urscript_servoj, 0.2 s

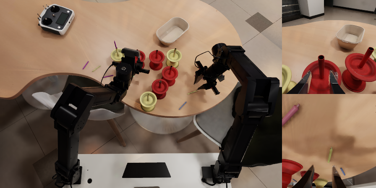R joints -1 120 90 -64 -23 64, 383 -246 44, -10 39 -91, -92 -39 -7, 27. L joints -33 119 62 44 -14 -2, 507 42 106, 92 -28 -26, -30 -96 0, 27. Camera -43 12 902, 41 1 -91, -1 -100 -1
servoj([-0.0242, 2.0888, 1.5792, -1.1212, -0.3954, 1.1196]) # right
rq_move(177) # right
servoj([-0.5796, 2.0714, 1.0834, 0.7668, -0.2446, -0.0367]) # left
rq_move(175) # left

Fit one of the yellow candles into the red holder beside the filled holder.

servoj([-0.0276, 2.1135, 1.5931, -1.1626, -0.3810, 1.1667]) # right
rq_move(173) # right
rq_move(174) # left
